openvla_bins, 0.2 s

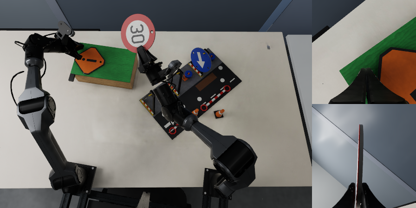R -50 -189 710, -48 -88 -5, 33 -24 91, 5. L -348 -267 960, 46 -22 86, 71 68 -20, 0. Camera 970, 1 -30 -95

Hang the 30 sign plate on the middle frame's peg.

141 132 142 131 149 112 0 128 128 128 128 128 128 0
